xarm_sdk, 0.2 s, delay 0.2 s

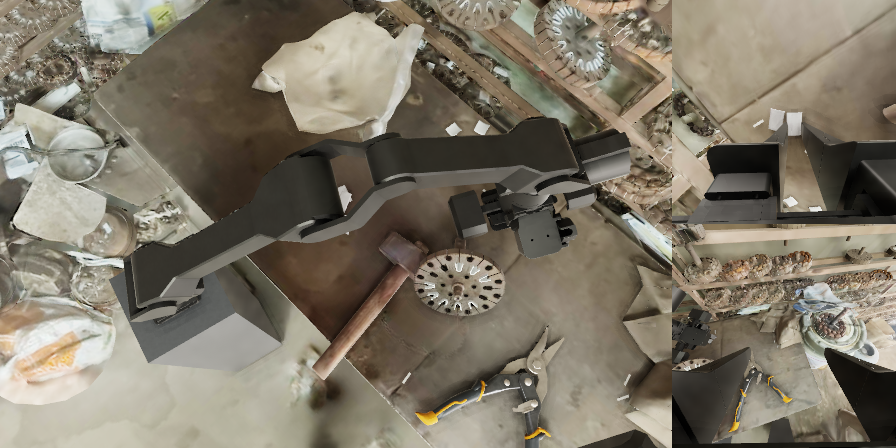R 351 -237 276, 75 -3 -66, -2 -100 2, 86. L 500 75 17, 20 -5 -98, -93 29 -21, 14. Camera 148 3 749, 15 25 -96, 86 -51 0
right.set_servo_cartesian([350.6, -236.9, 276.0, 178.5, -48.5, -0.1])
right.set_gripper_position(847)
left.set_servo_cartesian([500.4, 75.1, 16.8, -168.0, 0.5, -107.4])
left.set_gripper_position(136)

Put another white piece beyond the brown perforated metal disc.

right.set_servo_cartesian([350.5, -236.9, 276.2, 178.5, -48.5, -0.1])
right.set_gripper_position(850)
left.set_servo_cartesian([498.2, 76.1, 24.1, -168.0, 0.4, -107.4])
left.set_gripper_position(301)
